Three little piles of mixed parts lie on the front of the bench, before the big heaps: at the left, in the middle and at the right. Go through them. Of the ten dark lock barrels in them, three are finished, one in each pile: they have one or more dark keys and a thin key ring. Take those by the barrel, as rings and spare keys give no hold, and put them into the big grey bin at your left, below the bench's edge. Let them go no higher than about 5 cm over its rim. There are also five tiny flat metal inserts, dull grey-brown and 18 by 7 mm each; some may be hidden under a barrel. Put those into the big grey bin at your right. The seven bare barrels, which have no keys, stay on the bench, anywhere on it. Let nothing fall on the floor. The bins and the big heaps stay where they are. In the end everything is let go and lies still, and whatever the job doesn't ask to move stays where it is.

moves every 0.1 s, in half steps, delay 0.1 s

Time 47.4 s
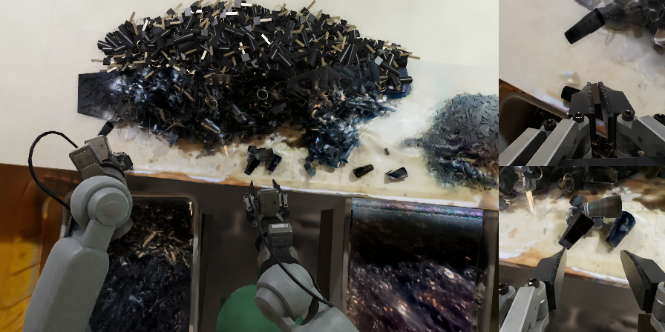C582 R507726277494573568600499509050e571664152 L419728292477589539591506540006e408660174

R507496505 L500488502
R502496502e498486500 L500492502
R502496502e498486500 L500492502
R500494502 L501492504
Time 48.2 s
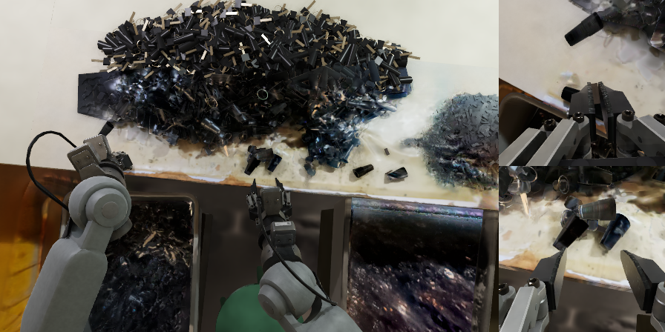C582 R508726278495573568600499509050e571662152 L419726292477589540591506540006e408659173

hold
hold
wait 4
R502504518498498498506 L511504472501504496495
R503508538496496499506 L521506445503510494495
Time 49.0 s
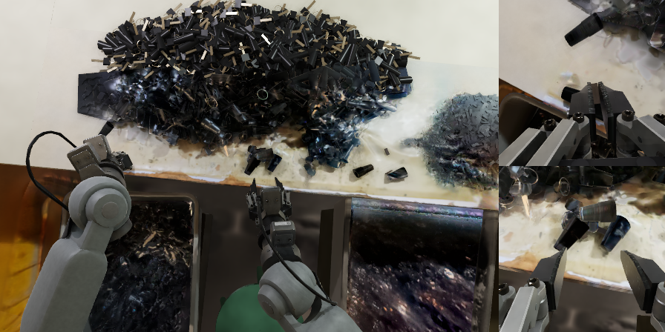C582 R508726279494574567600499509051e570662153 L419726292477589540591505540006e405659173

R508506547496498499505 L530508434503516494495
R514508547496500499507e454482522 L543510430503518494495
R512510547496500499506e448480523 L541510428503516492495
R516510546496500497500 L535510429503514492495
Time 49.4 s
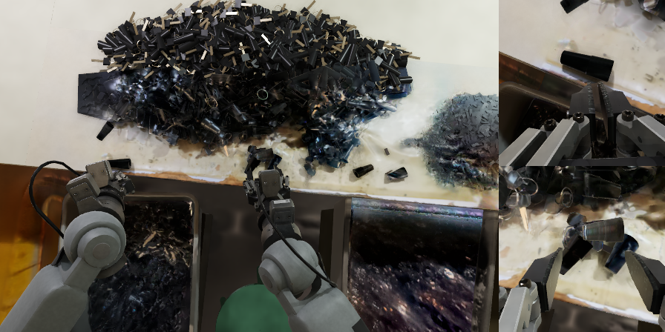C582 R507727287492576565599500513059e563661157 L423727279485588544594499533006e386658167

R515516534 L535508431505514493495e433518464
R513522523 L537510429505516493495e439522464
R508530513 L537514429503516492495
R503524510e477494507 L537514431503514492495
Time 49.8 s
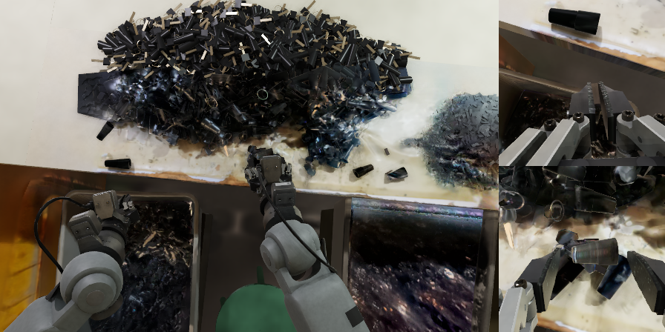C582 R508730293493577564599499513061e555660160 L428728266494587549597493525006e373661160

R503518508e481488507 L540512432505514491495
R507510507 L540514434503516492495
R505506505 L542516436503516494495
R502504502 L546516438505514493495
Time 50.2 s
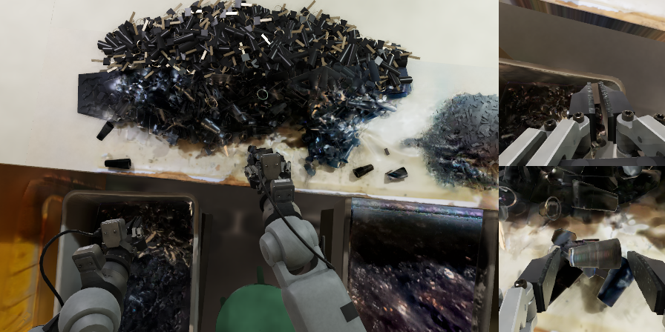C582 R508733295493577563599499512061e552660161 L435730253503585552598487515006e364663153

R502506498 L548518437503514492495e477526479
R502506498500500498460 L551520441503514492495e482528482
R502506498498500498460e492486501 L555520444503514492495
R502504498498500500460e492484501 L555520444503514492495
